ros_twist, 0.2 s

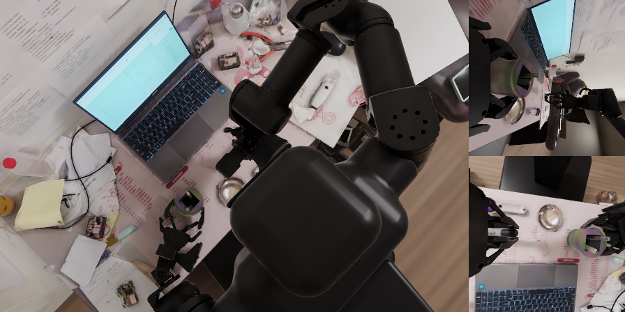R 224 -81 89, 5 22 -98, 100 4 6, 17. L 235 137 54, 42 -90 -14, -91 -42 0, 83. Camera 142 37 1217, 8 -8 -99, -73 -69 0

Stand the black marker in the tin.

right_twist: {linear: {x: 0.002, y: 0.102, z: 0.125}, angular: {x: 0.69, y: -0.09, z: -0.22}}
right_gripper: {position: 0.002}
left_twist: {linear: {x: 0.000, y: 0.000, z: 0.000}, angular: {x: 0.00, y: 0.00, z: 0.00}}
left_gripper: {position: 0.071}
